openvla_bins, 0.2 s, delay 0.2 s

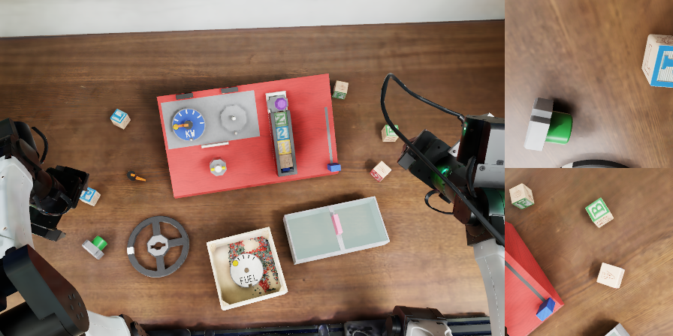R 305 -14 719, 4 -27 96, 83 54 12, 88. L -352 84 814, 1 40 92, 29 -88 38, 91. Camera 895, 1 -36 -93

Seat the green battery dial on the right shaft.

128 128 128 128 128 128 227 108 140 126 128 127 124 250
